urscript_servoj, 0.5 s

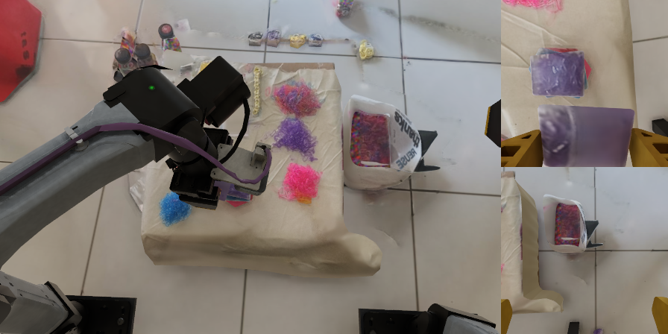R joints -13 78 97 -82 -5 -11, 278 -359 292, 45 -1 -89, -2 -100 0, 93. L joints -42 101 87 -71 11 57, 233 56 134, -7 -20 -98, -99 16 4, 52. Camera 70 -11 716, 31 2 -95, 4 -100 -1
servoj([-0.2313, 1.3582, 1.6849, -1.4356, -0.0942, -0.1888]) # right
rq_move(0) # right
servoj([-0.7413, 1.7669, 1.5192, -1.2435, 0.1952, 0.9883]) # left
rq_move(111) # left

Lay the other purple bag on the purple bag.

servoj([-0.7467, 1.7604, 1.4727, -1.1575, 0.2013, 0.9706]) # left
rq_move(121) # left
